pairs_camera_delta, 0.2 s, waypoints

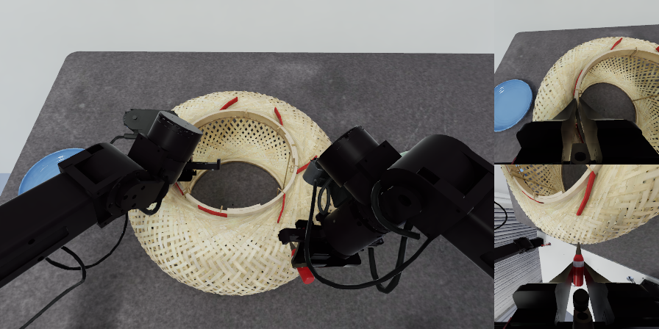R 80 142 488, -47 59 66, 86 15 48, 17. L -132 -13 615, -2 -20 98, 100 2 3, 6. Camera 700, 1 -54 -84

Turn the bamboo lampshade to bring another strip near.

R: position x=-2 y=+0 z=+4 rotation rx=+0.2 ry=-0.1 rz=+0.2 grip=-17 | L: position x=+12 y=-7 z=+1 rotation rx=+0.0 ry=+5.0 rz=+5.0 grip=-6
